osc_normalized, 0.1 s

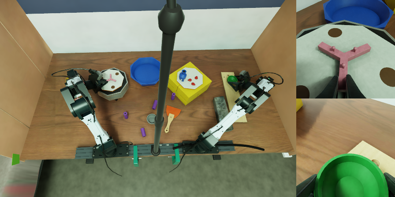R 433 -552 47, 70 58 -43, 63 -77 -1, 66. L 409 296 116, 50 -73 -46, -82 -57 0, 8. Camera -189 46 992, 47 -1 -88, -4 -100 0

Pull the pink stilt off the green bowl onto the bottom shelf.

[-0.001, 0.002, -0.003, 0.000, 0.000, 0.000, 0.03, 0.000, 0.000, 0.000, 0.000, 0.000, 0.000, 1.00]
